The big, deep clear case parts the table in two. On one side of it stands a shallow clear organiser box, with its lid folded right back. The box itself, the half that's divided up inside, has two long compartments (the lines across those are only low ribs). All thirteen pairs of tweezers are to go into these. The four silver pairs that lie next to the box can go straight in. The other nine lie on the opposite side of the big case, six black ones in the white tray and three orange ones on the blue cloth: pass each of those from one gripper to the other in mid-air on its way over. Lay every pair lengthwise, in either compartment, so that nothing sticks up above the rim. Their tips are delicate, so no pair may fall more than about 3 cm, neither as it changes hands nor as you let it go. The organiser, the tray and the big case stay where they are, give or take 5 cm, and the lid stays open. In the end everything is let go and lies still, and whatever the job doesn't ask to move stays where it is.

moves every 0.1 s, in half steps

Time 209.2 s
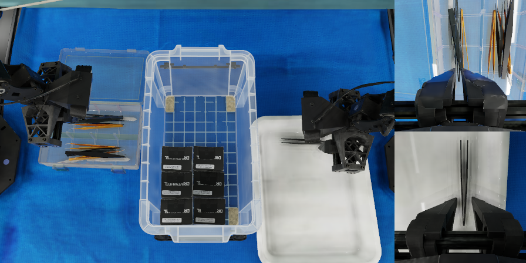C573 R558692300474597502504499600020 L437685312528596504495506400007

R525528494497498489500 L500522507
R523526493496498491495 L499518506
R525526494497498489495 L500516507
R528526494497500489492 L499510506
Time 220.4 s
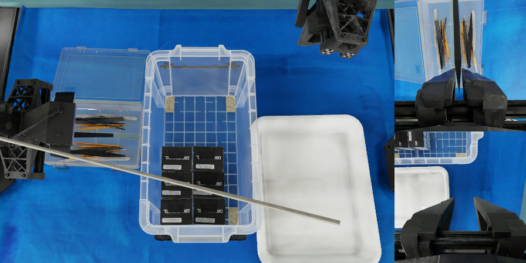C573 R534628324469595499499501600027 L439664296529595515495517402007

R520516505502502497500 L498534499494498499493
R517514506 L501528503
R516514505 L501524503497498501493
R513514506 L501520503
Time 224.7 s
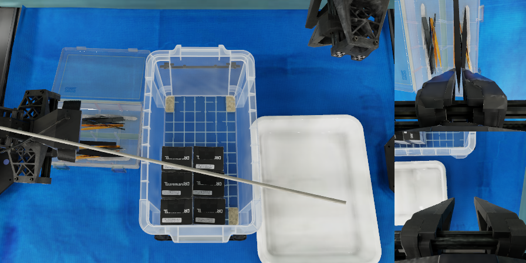C573 R538629324469595501500499600027 L438673296529595511495513401007

L502520508
L503538511498500499493
L503550511
L501552510
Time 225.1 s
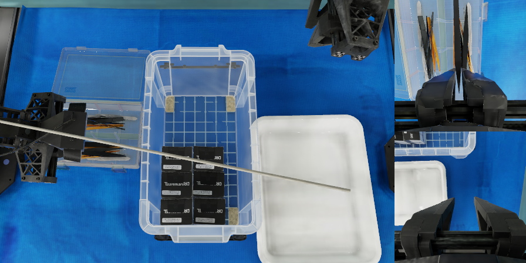C573 R538629324469595501500499600027 L439680297529595510495513401007

L502548508
L502538508
L502532508
L501522506
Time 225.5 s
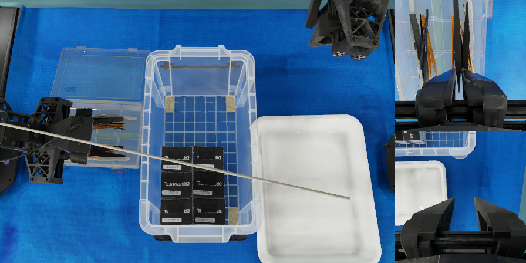C573 R538629324469595501500499600027 L439687298529595510494513401007

L500514504
L500506504500498500514
L500502504500498500507
L498502503
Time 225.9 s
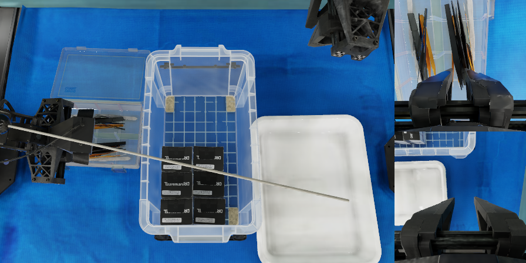C573 R538629324469595501500499600027 L439689298529595510494513401015

hold
hold
hold
hold
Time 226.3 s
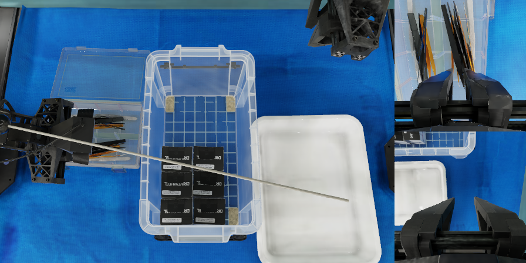C573 R538629325469595501500499600027 L439689298529595511494513401014

L500484500
L501466498
L502426497499500497540
L509394494498502496540
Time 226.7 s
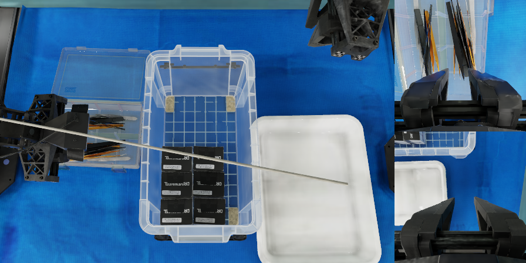C573 R538629325469595501500499600027 L437684298528596511496512401027

L509376508490502494532
L509370524484500492513
L507386538482496491500
L507402535482496491500
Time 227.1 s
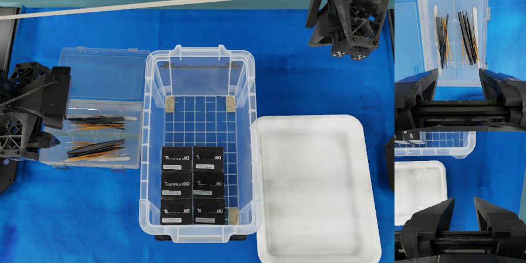C573 R538629325469595501500499600027 L437662302531595503495505400059

L506430525487500494500
L508448517492500495500
L509468508496500495500
L510480504
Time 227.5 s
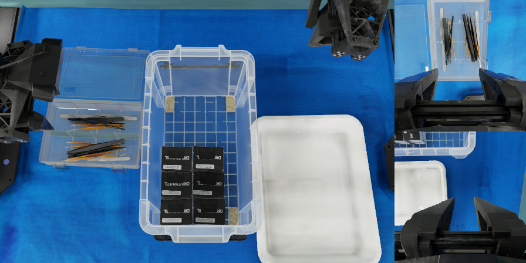C573 R538629325469595501500499600027 L437656305531595498496500400059

L509486501
L509486501
L509486501
L509488501
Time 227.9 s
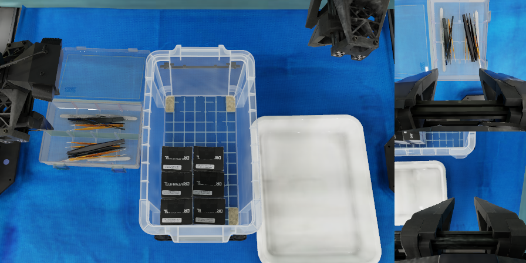C573 R538629325469595501500499600027 L437656305531595498496499400059

L509488501
L509486501
L509486501
L509486501
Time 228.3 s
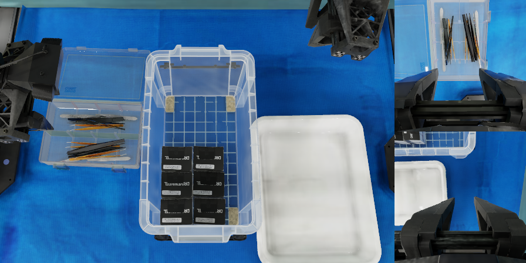C573 R538629325469595501500499600027 L437656305531595498496499400059

L511486502
L509488501
L509486501
L511486502
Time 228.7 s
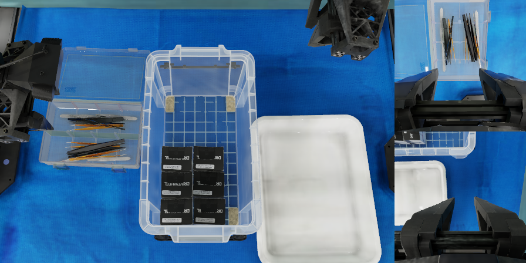C573 R538629325469595501500499600027 L437656305532595498496499400059

L509488501
L509486501
L509486501
L509488501
L511488502
L511488502
L511486502
L509486501
L509486501
done
